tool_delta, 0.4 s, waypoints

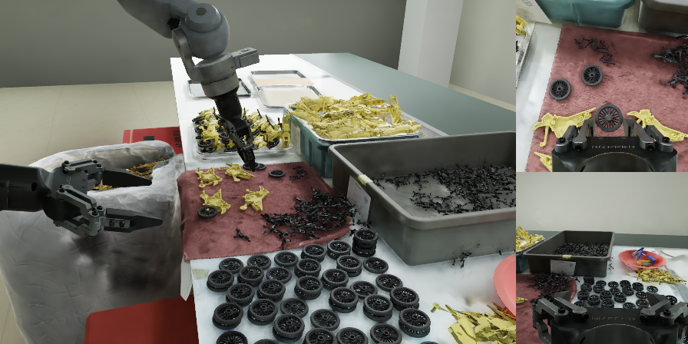R -121 235 463, 91 26 32, 32 1 -95, 102. L -18 365 896, 29 95 12, 37 0 -93, 39. Camera 421, 0 39 92, 100 0 0

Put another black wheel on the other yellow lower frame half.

L429482477499500501492
